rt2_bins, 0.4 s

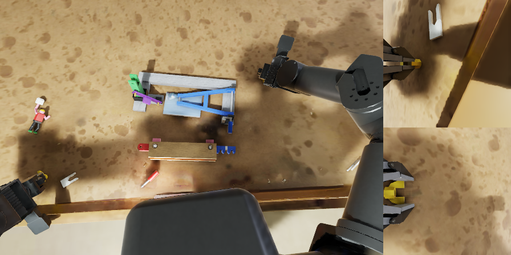R 602 -371 21, 44 -22 -87, -44 -90 0, 43. L 283 519 37, 47 19 -87, -36 93 0, 7. Camera 146 -2 848, 30 -4 -95, -11 -99 0

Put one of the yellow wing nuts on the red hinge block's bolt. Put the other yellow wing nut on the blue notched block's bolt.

0 119 134 145 135 138 149 186 130 100 147 128 134 108 255
